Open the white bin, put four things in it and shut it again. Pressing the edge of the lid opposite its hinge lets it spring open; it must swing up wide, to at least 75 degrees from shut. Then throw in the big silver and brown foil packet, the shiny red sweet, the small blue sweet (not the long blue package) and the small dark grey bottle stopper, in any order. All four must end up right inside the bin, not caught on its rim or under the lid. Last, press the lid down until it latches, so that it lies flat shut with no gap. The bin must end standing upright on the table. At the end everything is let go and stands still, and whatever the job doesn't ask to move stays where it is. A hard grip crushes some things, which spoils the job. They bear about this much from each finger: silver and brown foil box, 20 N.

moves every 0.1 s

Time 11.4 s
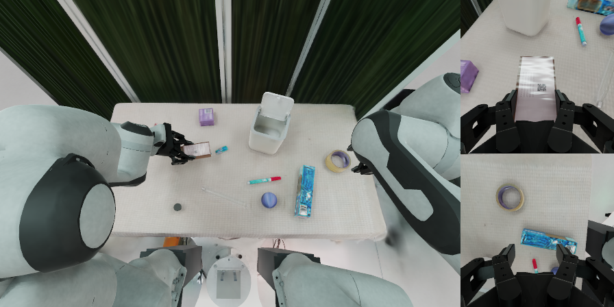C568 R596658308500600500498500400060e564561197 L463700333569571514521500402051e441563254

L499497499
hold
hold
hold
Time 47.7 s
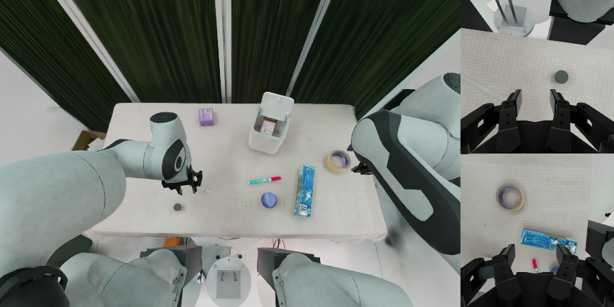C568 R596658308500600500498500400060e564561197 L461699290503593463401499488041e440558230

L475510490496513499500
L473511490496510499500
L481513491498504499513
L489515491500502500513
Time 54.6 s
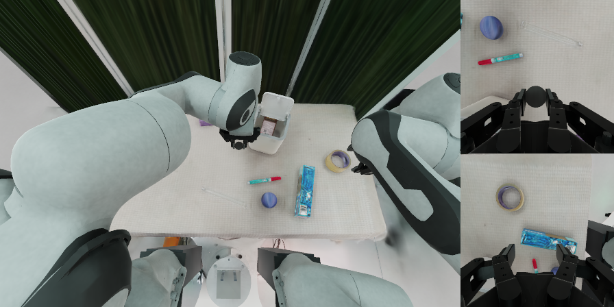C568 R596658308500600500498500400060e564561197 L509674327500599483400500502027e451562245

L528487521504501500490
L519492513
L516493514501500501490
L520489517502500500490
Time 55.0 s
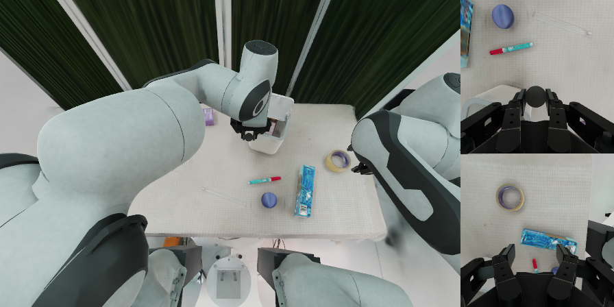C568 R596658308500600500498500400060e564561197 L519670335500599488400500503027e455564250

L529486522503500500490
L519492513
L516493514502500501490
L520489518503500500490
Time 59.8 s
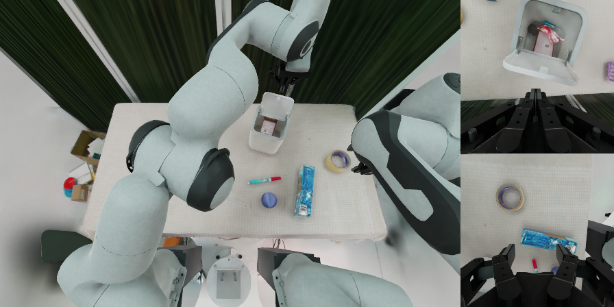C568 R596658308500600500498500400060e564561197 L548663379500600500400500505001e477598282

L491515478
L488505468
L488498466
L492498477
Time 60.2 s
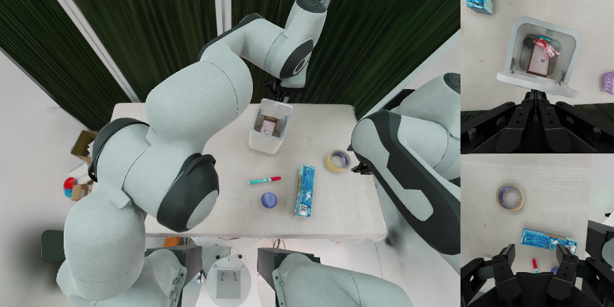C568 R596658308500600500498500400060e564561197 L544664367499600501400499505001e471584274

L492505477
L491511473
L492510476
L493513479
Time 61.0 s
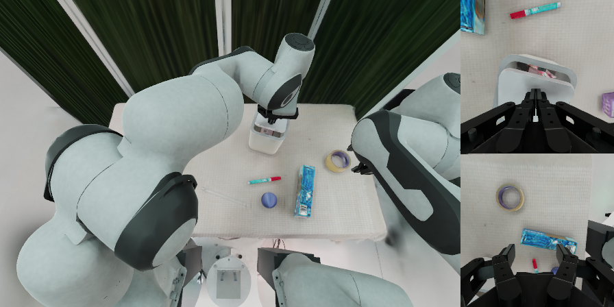C568 R596658308500600500498500400060e564561197 L539674352499600501400499505001e466574264

L497516492
L498513493
L499509495
L499508496
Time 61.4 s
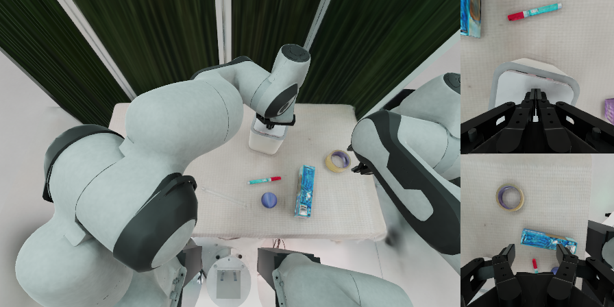C568 R596658308500600500498500400060e564561197 L539679349500600501400500505001e466574264

L499508497
L499507498
L500507499
L500508499
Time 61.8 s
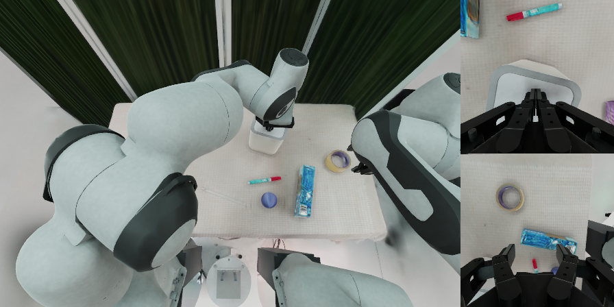C568 R596658308500600500498500400060e564561197 L538681349500600501400500505001e466574264

L500509500
L500507500
L500507500
L500507500
L500507500
L500507500
L500507500
L500507500
L500507500
L500507500
L500507500
L500507500
L500507500
L500507500
L500491506
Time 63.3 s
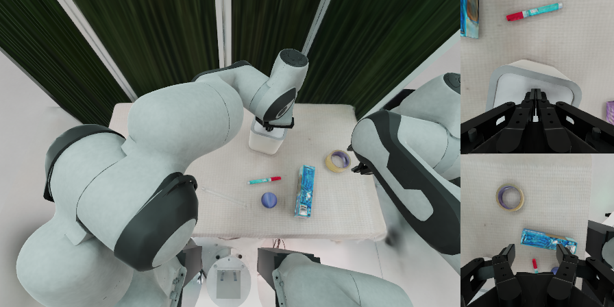C568 R596658308500600500498500400060e564561197 L538681349500600501400500504001e466574264

L501475512
L501454519499500500540
L501446519499500500540
L501454516499500500540
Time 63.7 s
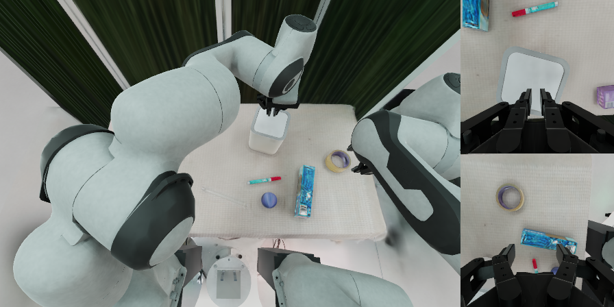C568 R596658308500600500498500400060e564561197 L539663356500600501400500504018e465574265

L501465512499500501540
L502485506499500500540
L502497503500500500540
L500505500500500500540
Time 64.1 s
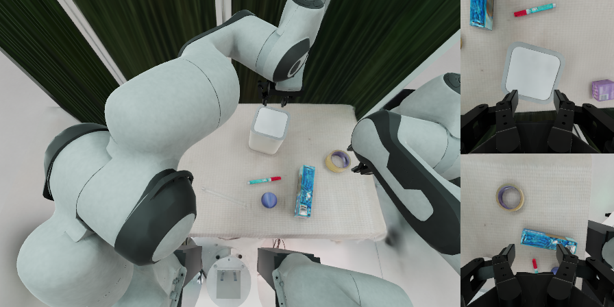C568 R596658308500600500498500400060e564561197 L539656359500600500400500504055e465574265

L500502500500500500534
L500500501500500500525
L500500500500500500515
L500500500500500500506
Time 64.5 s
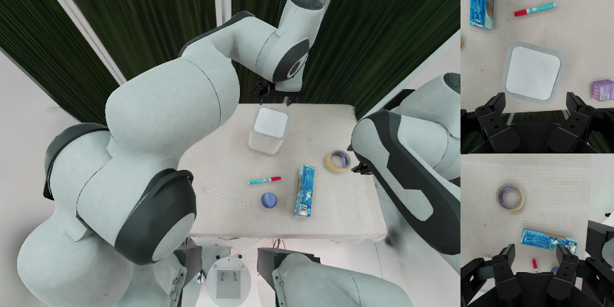C568 R596658308500600500498500400060e564561197 L539656359500600500400500504085e465575265

hold
hold
hold
hold
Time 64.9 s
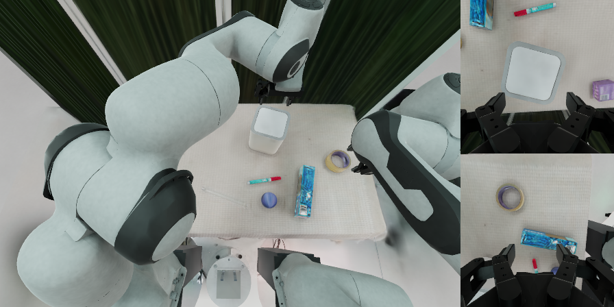C568 R596658308500600500498500400060e564561197 L539656359500600500400500504085e465575265

hold
hold
hold
hold
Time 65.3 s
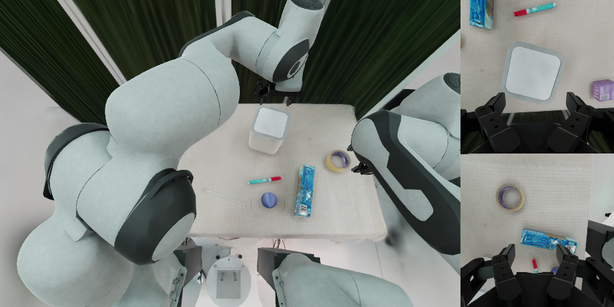C568 R596658308500600500498500400060e564561197 L539656359500600500400500504085e465575266

hold
hold
hold
hold
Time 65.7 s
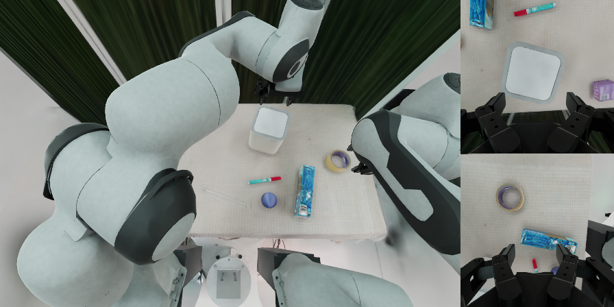C568 R596658308500600500498500400060e564561197 L539656359500600500400500504085e465575266

done
